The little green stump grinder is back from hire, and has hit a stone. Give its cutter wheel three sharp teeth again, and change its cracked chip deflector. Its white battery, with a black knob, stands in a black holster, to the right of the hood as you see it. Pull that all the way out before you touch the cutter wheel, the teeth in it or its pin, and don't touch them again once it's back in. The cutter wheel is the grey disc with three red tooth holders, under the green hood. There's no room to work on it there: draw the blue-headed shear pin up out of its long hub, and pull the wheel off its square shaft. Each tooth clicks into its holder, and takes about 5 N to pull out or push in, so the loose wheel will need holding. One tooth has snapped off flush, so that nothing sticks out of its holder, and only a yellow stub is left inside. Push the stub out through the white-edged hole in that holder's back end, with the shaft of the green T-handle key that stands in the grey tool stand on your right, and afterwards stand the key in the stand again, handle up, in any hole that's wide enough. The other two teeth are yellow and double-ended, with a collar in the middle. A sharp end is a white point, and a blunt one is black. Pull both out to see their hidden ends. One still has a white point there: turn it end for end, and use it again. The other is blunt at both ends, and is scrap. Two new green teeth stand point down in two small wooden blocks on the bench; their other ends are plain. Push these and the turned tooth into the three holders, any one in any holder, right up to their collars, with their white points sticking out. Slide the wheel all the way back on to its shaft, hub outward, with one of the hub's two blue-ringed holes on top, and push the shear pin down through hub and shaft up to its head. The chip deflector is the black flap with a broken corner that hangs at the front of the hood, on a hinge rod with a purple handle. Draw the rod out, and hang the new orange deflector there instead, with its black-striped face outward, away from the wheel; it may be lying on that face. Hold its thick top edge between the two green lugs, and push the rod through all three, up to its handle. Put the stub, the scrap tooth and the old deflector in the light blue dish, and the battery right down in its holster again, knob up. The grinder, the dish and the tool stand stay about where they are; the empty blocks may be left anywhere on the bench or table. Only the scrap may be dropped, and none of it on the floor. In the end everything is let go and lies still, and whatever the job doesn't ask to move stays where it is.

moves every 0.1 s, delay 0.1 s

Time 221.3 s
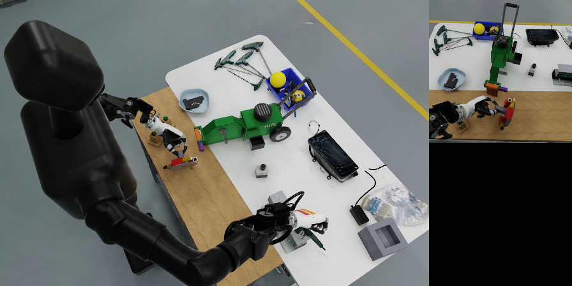C560 R574776323512598488577498564024e493702280 L465792405548517414571550550024e362750431

R498467503 L497490497511514493490e503492522
R498466503 L497491497512514494490e504492523
R500479502 L498493498513514494490
R501491502 L499493495512514493490
L499495494512514493490
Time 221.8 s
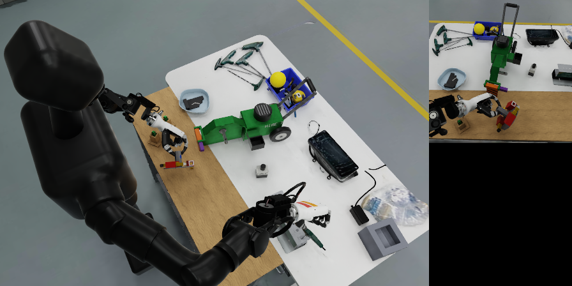C560 R573765324513598488577498564024e492697277 L463789402529530409587532538024e364748439

L499495493512514493490
L500496493512514493490
L501497493512513493490
L503499492512513494490
L503499491512513494490
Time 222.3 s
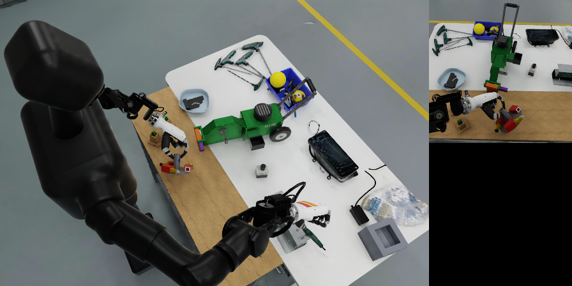C560 R573764324513598488577498564024e492697277 L463788397511547412597515520024e369746445

L505499491512513493490
L506500490513513492490
L507502490513513492490
L508501488512512493490
L510502488512512493490
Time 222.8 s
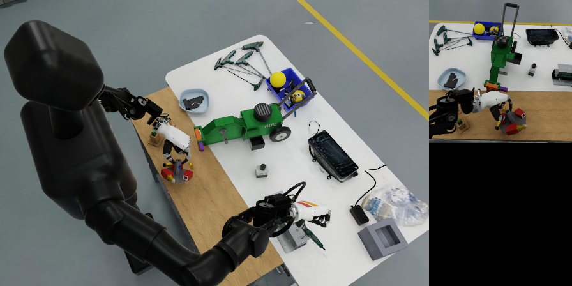C560 R573764324513598488577498564024e492697277 L464789392498565424600501498024e377745448

L511503487512512492490
L512503486513512492490
L513503485513511492490
L516503484513511491490
L517504483512511491490
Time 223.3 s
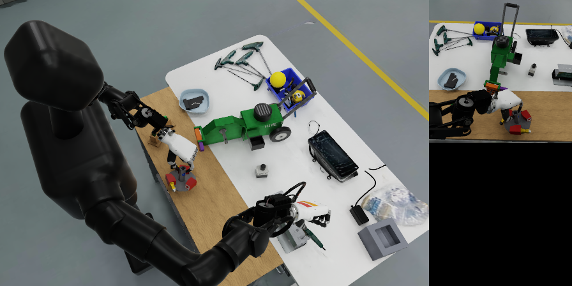C560 R573764324513598488577498564024e492697277 L469792385493582443597492475024e388745448

L519504481512511491490
L519504480513511491490e538490498
L518503481512510491490e539487498
L521499488510508491490
L517500489508507493490
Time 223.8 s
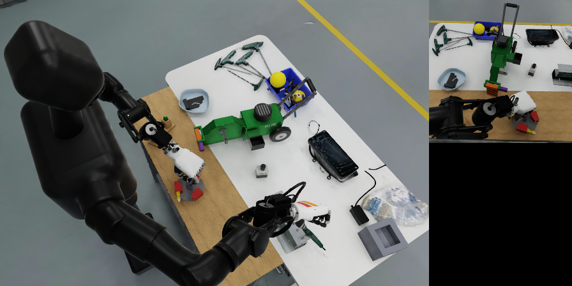C560 R573764324513598488577498564024e492697277 L476796376496593464588486455024e403742446

L509500492504504497490
L505502495502501498490e516489502
L503507498e516488504
L507504501502501498490
L506503501
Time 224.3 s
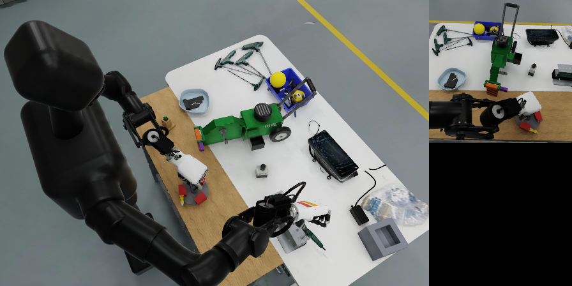C560 R573764324513598488577498564024e492697277 L479799373499595470585485450024e411738444

L502505498
L502505499501501499490e509493500
L501506498e511492500
L506502501
L504501500
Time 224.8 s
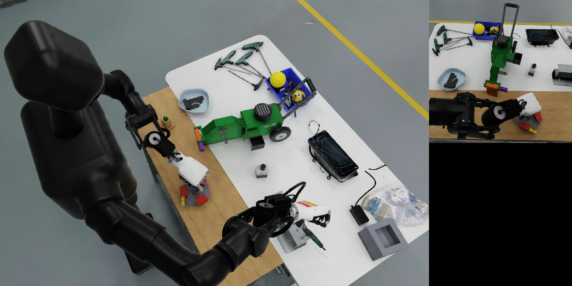C560 R573764324513598488577498564024e492697277 L480802373499596471584485448024e414736444

hold
hold
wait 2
L500502500
L500505501501500499490
L500505501
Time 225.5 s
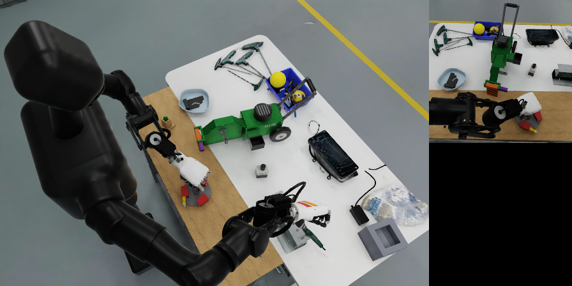C560 R573764324513598488577498564024e492697277 L480803373500596472584485448024e414736443

L500505500
L500506500500499500490
L499506500e505498498
L500503500e505496499
L503499501
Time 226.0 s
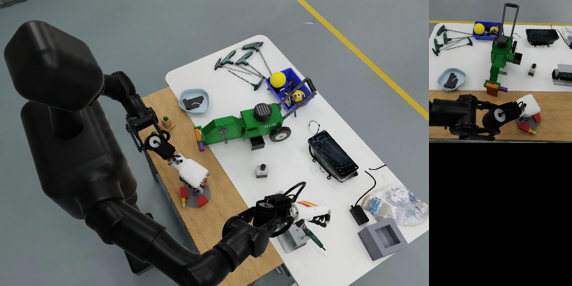C560 R573764324513598488577498564024e492697277 L479805373500596472584485448024e415737443

hold
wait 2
L500500500500499500522
L500500500500499500522
L500500499500500500517
L500500500500500500505
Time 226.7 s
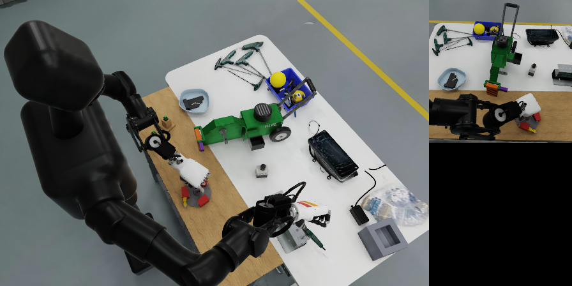C560 R573764324513598488577498564024e492697277 L480805373500596472585485449034e415736443

hold
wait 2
L500491503
L500481506
L501476508
L501476509
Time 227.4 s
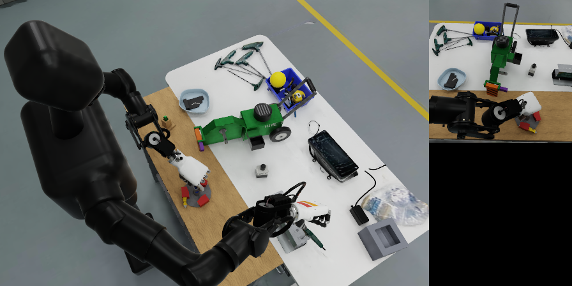C560 R573764324513598488577498564024e492697277 L480800374500596472585485449034e414735445

L490484509495496501496
L479492510490490502500
L472500513489487504500
L473501513488487504500
L477503514489486504500e457515506
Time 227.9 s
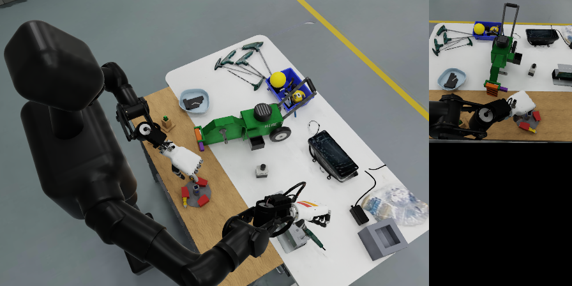C560 R573764324513598488577498564025e492697277 L472793378503590457592480465034e404736452

L479505516490486505500e456515502
L478511516490486506500
L483511518490485505500
L488512520492485505500
L491514522493485505500e469509493
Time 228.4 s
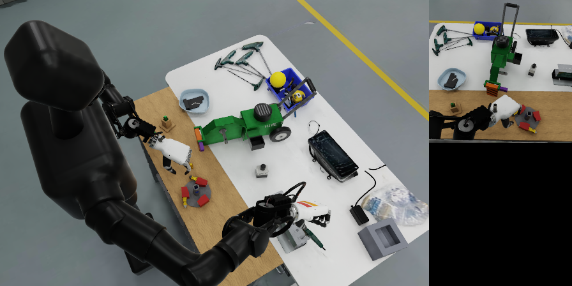C560 R573764324513598488577498564025e492697277 L465795386510583445598482491034e388740453

L496516524493484505496e471511489
L494522522493484507500
L500521523494485507500
L504518521496488505500
L505514517497490503500e492509487
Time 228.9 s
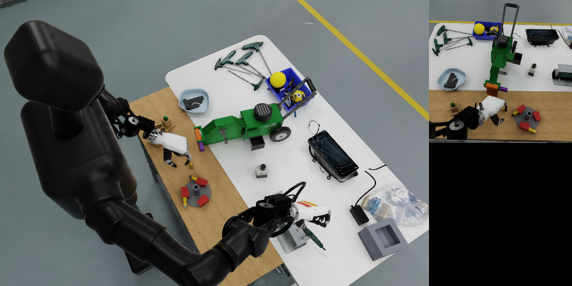C560 R573764324513598488577498564025e492697277 L466804399519577440597492522033e378744449

L505511512498492503500e492509485
L500512506497494504500
L502508505498496502500
L503506506499496501500
L503504505499497501500e497505490
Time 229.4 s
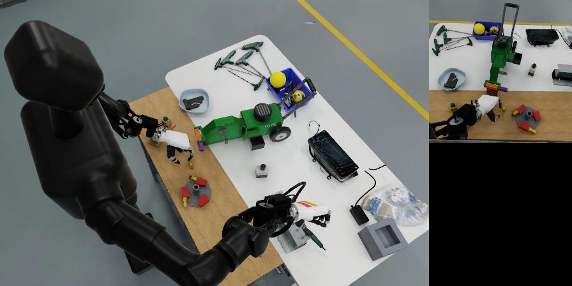C560 R573764324513598488577498564025e492697277 L468808405523577440595497532033e376747445

L503504504499497501500e496506489
L500506500498498502500
L501505502499498501500
L502503504499498501500
L502502503
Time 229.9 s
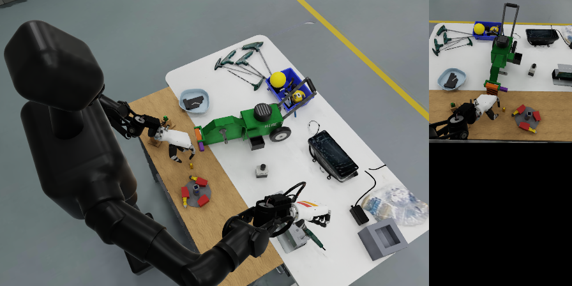C560 R573764324513598488577498564025e492697277 L469810407524576440593499536033e376748443

Le497504492
Le496504492
L498502495
L499501497
hold
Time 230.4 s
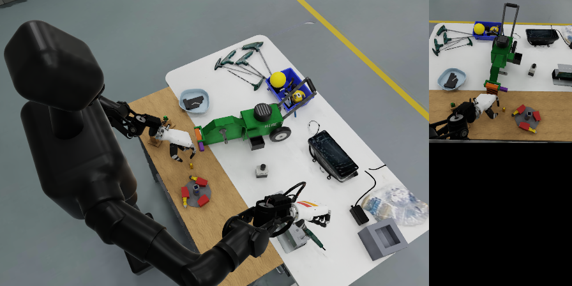C560 R573764324513598488577498564025e492697277 L469811408524576440593499537032e375749441

hold
hold
L506501496500503500500
L511503491500506500500
L511501492500506500500
L508502493500504500500
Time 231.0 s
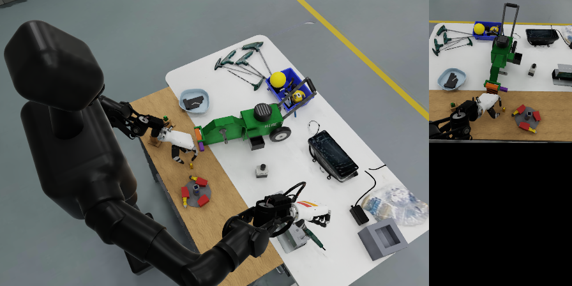C560 R573764324513598488577498564025e492697277 L471811406521576439595500532032e378749441

L506504493500503500500
L505505493
L504503495
L502503495
L501503495
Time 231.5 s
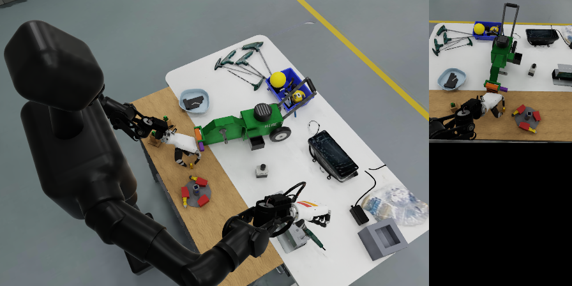C560 R573764324513598488577498564025e492697277 L474814403519576438596500529032e381750439

L501504495
L502504495
L501503496
L501501497
hold
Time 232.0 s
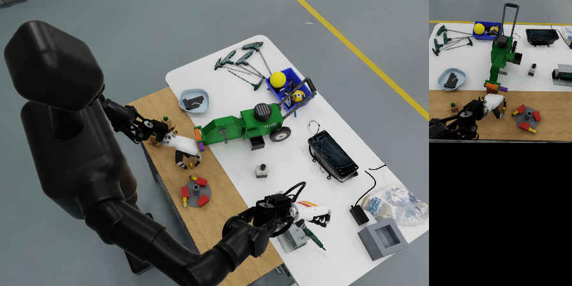C560 R573764324513598488577498564025e492697277 L474815401519576438596500529032e382750438

L500500499500501499471
L500500500500501499471
L499501500501501500494
L499501500501500500494
L500500500500500500494
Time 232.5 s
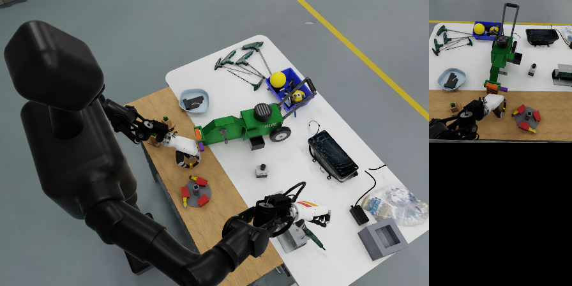C560 R573764324513598488577498564025e492697277 L474815401519576438596499528011e382750438

hold
hold
hold
hold
L495489498
L490478495
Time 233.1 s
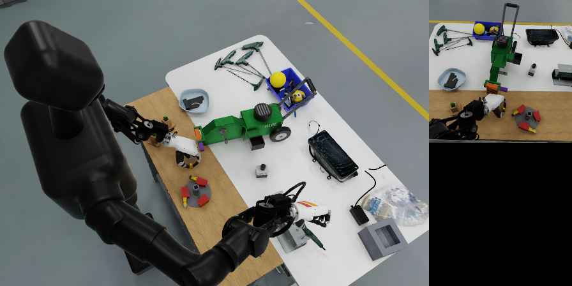C560 R573764324513598488577498564025e492697277 L474814401519576438596499528011e381750439

L481476502500498501494
L473480510501497503494
L474486512502497504494
L476488516502496504494e474498496
L476488521502495505494e471498493
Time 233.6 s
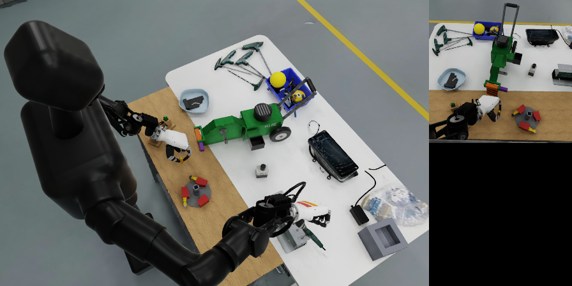C560 R573764324513598488577498564025e492697277 L465804404518578440595502532011e373748442

L470491520501495506494
L480494512500497504494
L486495519502496504494e485499493
L488493528502495505494e486500490
L486493528501494506494
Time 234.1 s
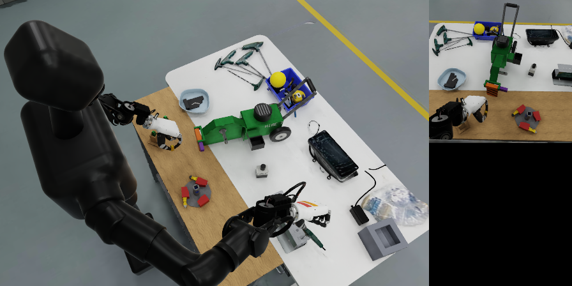C560 R573764324513598488577498564025e492697277 L455800416517581444591509540011e363747440

L491495517501497503494
L497496522502497503494
L499497531501496504494e503505491
L501496537502495504494e506507490
L499500515500497504494
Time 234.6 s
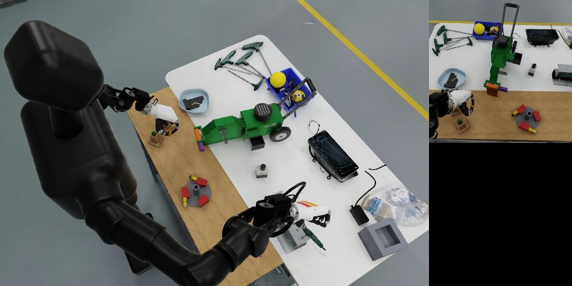C560 R573764324513598488577498564025e492697277 L452797431515584448587514548011e361747439

L505499519501497503494
L510498529501496503494
L512498536502495503494e520503505
L508498524502497502494e514503501
L511500519501498502494
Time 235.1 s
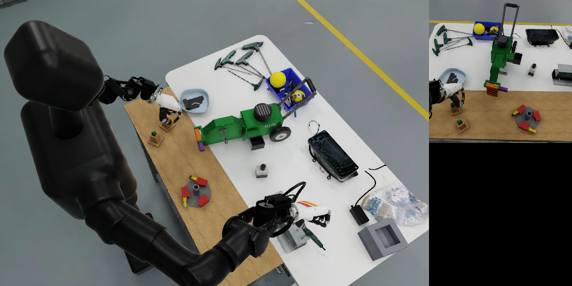C560 R573764324513598488577498564025e492697277 L454797444512586451582519554011e367748440

L514501527501497503494
L518500535502496502494
L513498523
L514499523501498501494
L517502528501498503494
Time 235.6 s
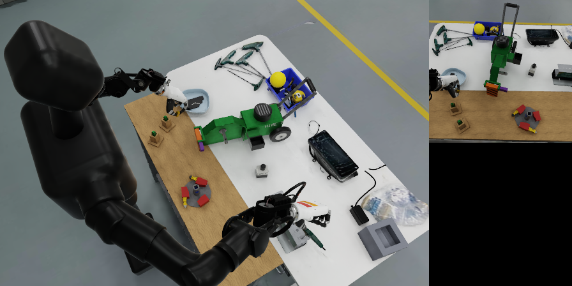C560 R573764324513598488577498564025e492697277 L460799457511587452578522558011e377747445

L520501533502497503494
L515498523
L516499522502498501494
L518502528502498502494
L522501533502497502494
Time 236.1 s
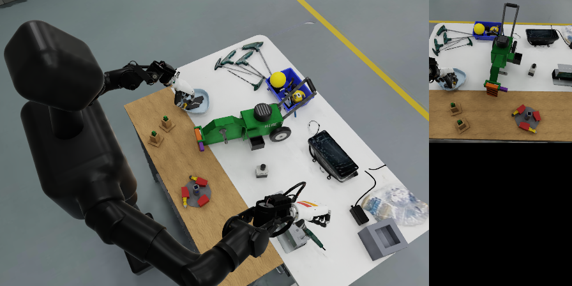C560 R573764324513598488577498564025e492697277 L468801470508589454575525562011e388743450

L516498523
L516503521501498501494
L517511525501498502494
L514506519e521485508
L509508506
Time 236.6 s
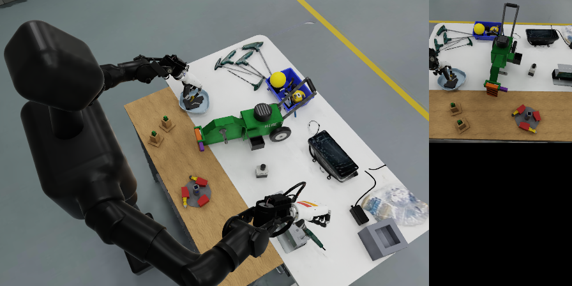C560 R573764324513598488577498564025e492697277 L475805481506589456571527565011e399737454

L503516503
L500513501
L501504498
L502499499500500500530
L502500499500500500530
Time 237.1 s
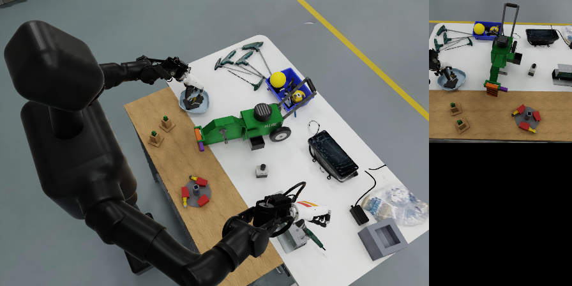C560 R573764324513598488577498564025e492697277 L475809482507590456571526565012e401736454

L502500500500500500518
L501499500501500499505
hold
hold
hold
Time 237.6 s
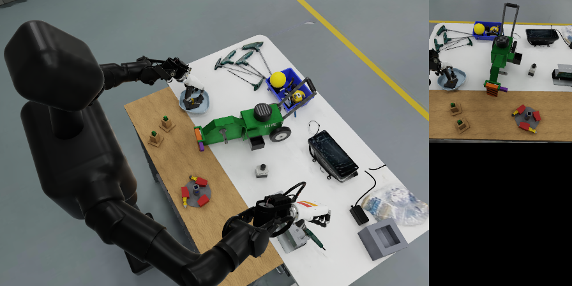C560 R573764324513598488577498564025e491697276 L476809482507590457571526565030e401736454

R487506505504501503500 L500494504
R475512511508503506500 L500488506
R469515513509504507500 L500485507
R479510509506503504500 L500490505
R479511509507503504505 L500490505
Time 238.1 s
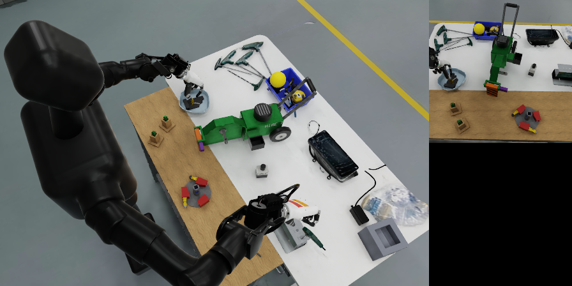C560 R563768329505600498580497560025e490698274 L475805484507590457571526566030e401735455

R473513512509504506505 L499487506
R468516513509504507500 L500484508
R479510508506502504500 L500489505
R478510508506502504500 L500495502e499493506
R473512511509504506500 Le499494505
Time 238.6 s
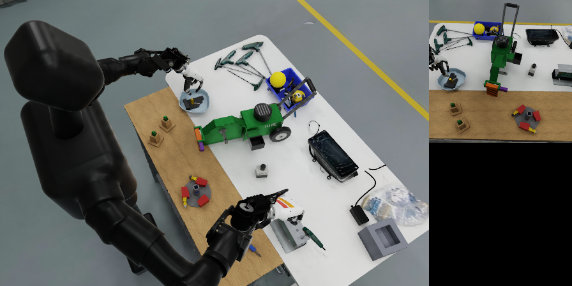C560 R551774335497599513584495554026e488700272 L475800485507589456571526565030e400733457

R468516514510504507500 L500498504
R479511508506503505500
R478511508506503505505
R473512512509504506505
R466516514509504507500
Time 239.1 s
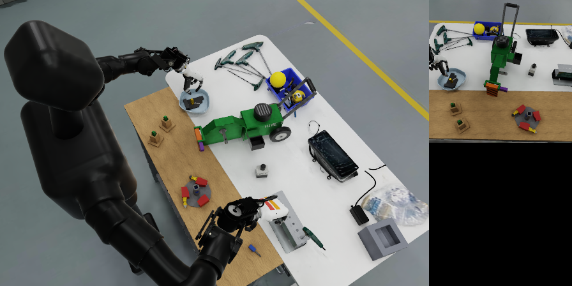C560 R540779340490596526587496549027e486702270 L475800487508590457571525566030e400732458

R477511509506503505500
R477511510507503505505e495512497
R473512512509504506505e493515496
R466517514509504507500
R477512509506503505500 Le500495504
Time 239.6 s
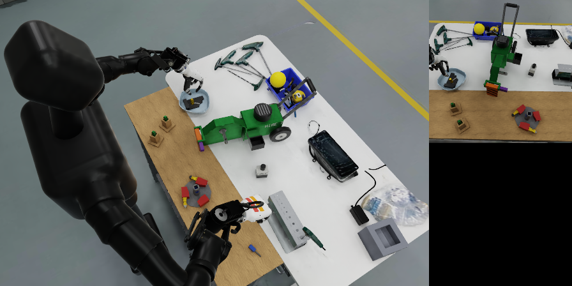C560 R526785346483590541591498542029e484708268 L475800486508590457571525566030e400732458

R476511510507502505500 Le500494504
R472513512509504506500 L500497504
R466517513509504508500
R476512509506502506500
R476512509506503505505
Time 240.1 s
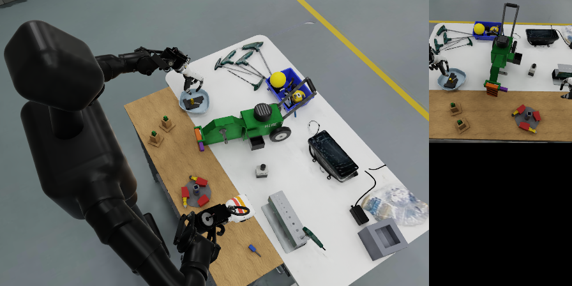C560 R514790352478581554593501536029e481714268 L475800486508590457571525566030e399731459

R471513512509504506505
R464517514510504508500
R476512509506503505500
R475512509506502505505
R472513512509504506505
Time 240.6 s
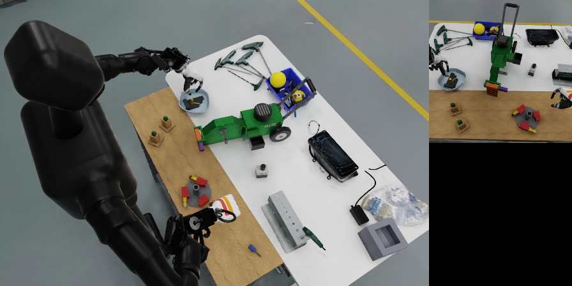C560 R502796357475571566595504531031e477722268 L475800486508590457571526566030e399731459

R467516512509504508500
R476512508506503506500
R481510507505502504500e478520498
R482509507505502504500e475520497 Le501495503
R482510504504503505500 Le501495504
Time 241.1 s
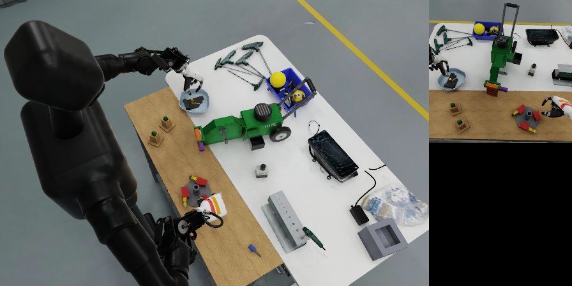C560 R489801363473558577596510527033e470731269 L475800485507590456571526565030e399730460

R486508504503502503500 L500498503
R490506504503502502500
R490505503503502502500e481512499
R492504502e479511498
R493505501501501502500
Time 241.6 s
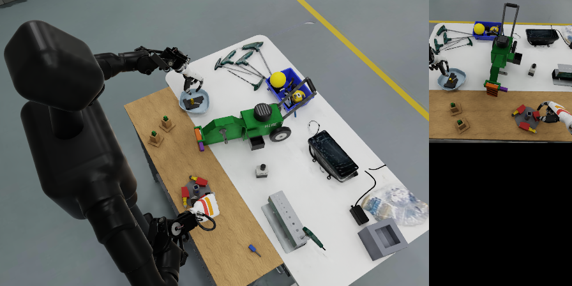C560 R485803365473553580596511525033e463736269 L475800486508590457571525566030e399730460

R494504501502501502500
R494504502
R494504502501501502500e483508500
R496503501e482507499
R498502499
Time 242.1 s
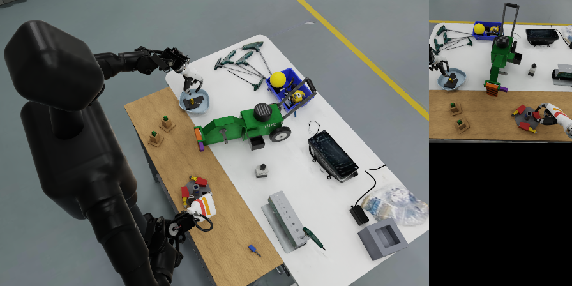C560 R482804367473550582596513524033e458739269 L475800486508590457571526566030e399729460

hold
hold
hold
R498502505
R497502510
R497501512
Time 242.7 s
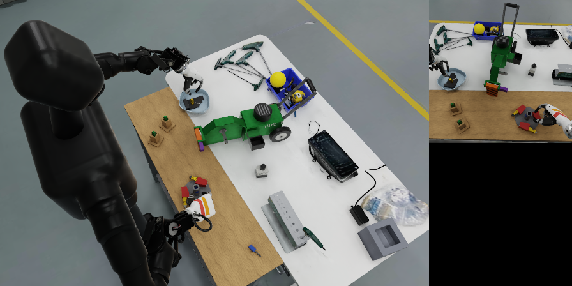C560 R482805367473551582596514523033e455740269 L475800486508590457571525566030e399729460

R498500507e492507505
R499501506e490506504
R498502506
R498501507
R498501507
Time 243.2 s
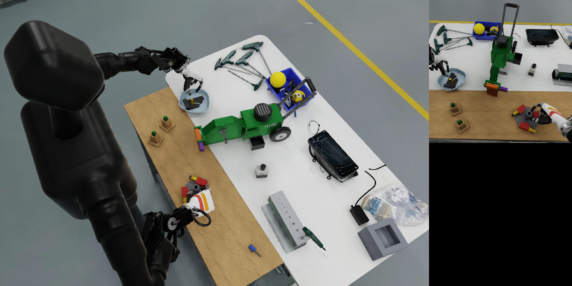C560 R481805371473550582596514524033e453743272 L475800486508590457571525566030e399729460

R498501507
R499501505
R499501502e494503502
Re493502500
R500501499500500500464
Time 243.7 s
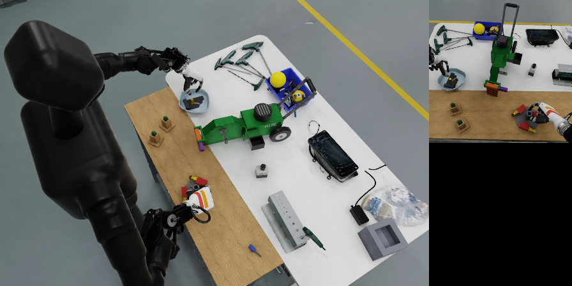C560 R480805374473551582596514524033e452745274 L475800486508590457571525566030e399729460

R500501500500500500464
R500501500500500500482
R500501499500500500482
R500501499500500500482
hold
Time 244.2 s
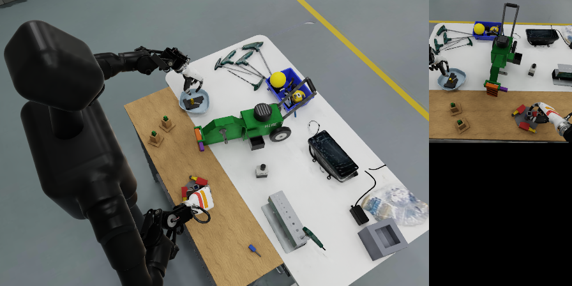C560 R480805374473550582596513524024e452745274 L475800486508590457571525566030e398730461

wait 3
R502499502500495500490 L493498488501505499500
R504498504500490500490 L486496475502510498500
R506498505500488500490 L479497469502511499500
R507498505501488500490 L477498470502511499500
R508497505501488499490 L478498469502512498500
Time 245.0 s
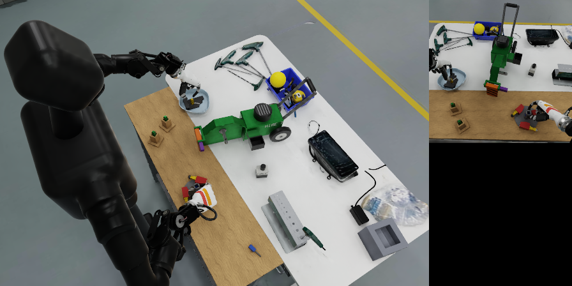C560 R481805375461549578592514537024e457743274 L471797476505591459580521556030e389731461

R509497505500488499490 L478499471502512499500
R509497506500487499490 L479500470502512499500
R509497506501487499490 L482498469503513498500
R508497506501489499490 L484499472502511498500
R508497506501488499490 L486499472502512498500
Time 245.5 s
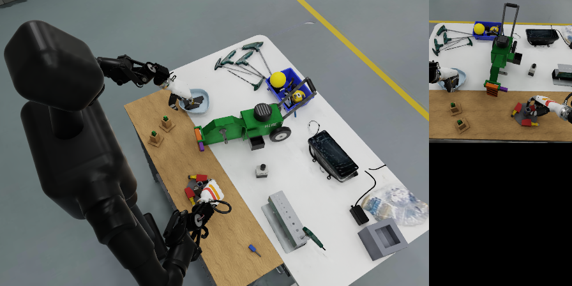C560 R485805377444549567581514557024e466740277 L462795459500593462592515536030e376731462

R507497507501485499490 L485499470503514498500
R508497506501489499490 L489499475502511498500
R508497507501488499490 L490499475502511498496
R506497508501485499490 L489499469503514498500
R506497507500489499490 L492499476502511498500
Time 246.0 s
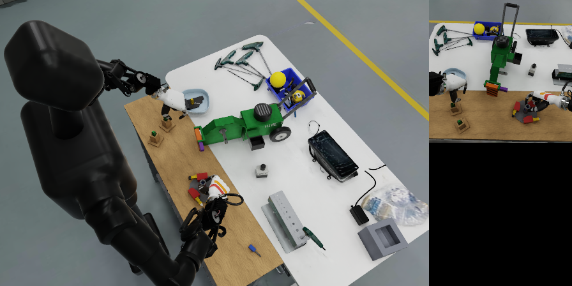C560 R487805379430549552565514575024e474738282 L456795444495595468599510514030e371730463

R507497507500488499490 L494500477502511497500
R506498508501484500490 L494500470504515497500
R507498507501490499490 L495500477502510499500
R507499508501489499490 L499499479502510498500
R505501508501484500490 L499500472503515496500
